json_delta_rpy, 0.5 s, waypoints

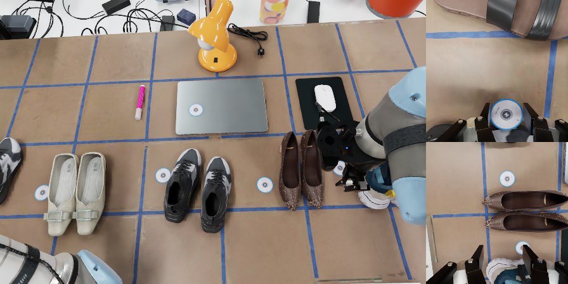R 356 -273 201, 0 0 -100, 100 -3 0, 57. L 474 853 39, 0 0 -100, 100 3 0, 49. Camera 161 -1 815, 42 3 -91, -2 -100 -4

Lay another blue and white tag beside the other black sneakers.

{"right": {"position": {"x": 0.2, "y": 0.2, "z": -0.1}}, "left": {"position": {"x": -9.2, "y": 2.4, "z": -26.9}, "rotation": {"roll": 0.0, "pitch": 0.0, "yaw": -2.4}, "grip": 0.73}}
